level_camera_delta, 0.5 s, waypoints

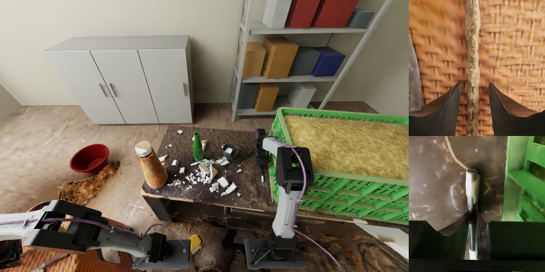R 330 785 513, 29 93 23, 95 -24 -20, 10. L -648 657 65, -39 87 -31, -59 2 81, 33. Camera 802, -1 71 70, 100 1 0

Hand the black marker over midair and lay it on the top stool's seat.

R494485499499501501490 L509465507500502502501
